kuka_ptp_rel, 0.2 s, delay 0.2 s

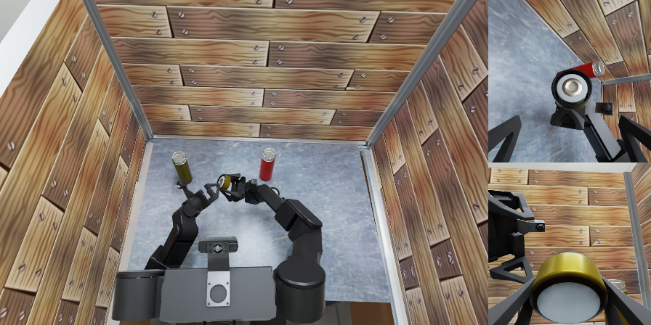R joints -41 15 61 -50 -19 49 -70, 456 8 240, 7 80 60, 100 -9 0, 67. L joints 13 -8 -30 130 46 64 -52, 397 58 283, 74 -49 -47, 10 -61 79, 100. Camera -93 -45 1311, 52 -3 -86, -3 -100 1

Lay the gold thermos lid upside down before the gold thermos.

R: GRIP(26.0)
L: PTP_REL {A1 0.82, A2 2.23, A3 0.33, A4 -5.31, A5 1.28, A6 -3.32, A7 2.76}
L: GRIP(99.5)
